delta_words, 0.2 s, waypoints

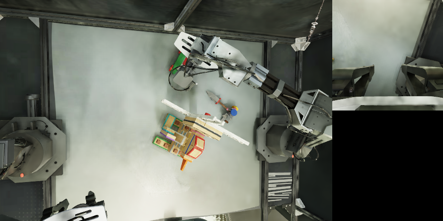R 247 621 179, 14 96 22, 87 -2 -49, 22. L -101 513 -241, 1 100 -5, -97 0 -22, 49. Camera 711, 24 97 -4, 97 -24 0

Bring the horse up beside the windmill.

R left 6 up 10 tipaway 1 ccw 1 tipleft 1 close 22 L right 0 tipaway 0 open 1
